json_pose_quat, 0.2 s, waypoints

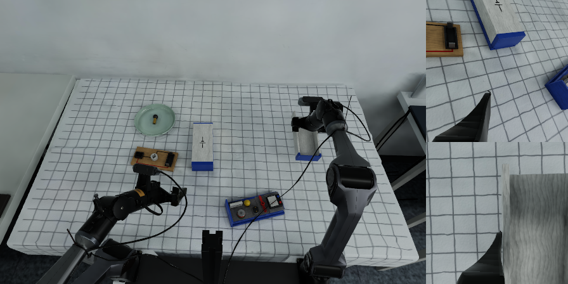R 486 -318 119, 36 -1 -93, 0 -100 1, 82. L 195 165 160, 54 -48 -69, -31 -88 37, 99. Camera -133 21 928, 55 2 -83, 5 -100 1
{"right": {"position": [0.486, -0.318, 0.119], "rotation": [0.005, 0.983, -0.001, 0.184], "gripper": 0.082}, "left": {"position": [0.195, 0.165, 0.160], "rotation": [0.230, 0.916, -0.088, 0.317], "gripper": 0.099}}

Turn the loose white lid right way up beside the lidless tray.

{"right": {"position": [0.483, -0.300, 0.188], "rotation": [0.011, 0.964, 0.015, 0.265], "gripper": 0.071}, "left": {"position": [0.194, 0.147, 0.162], "rotation": [0.266, 0.927, -0.034, 0.263], "gripper": 0.100}}
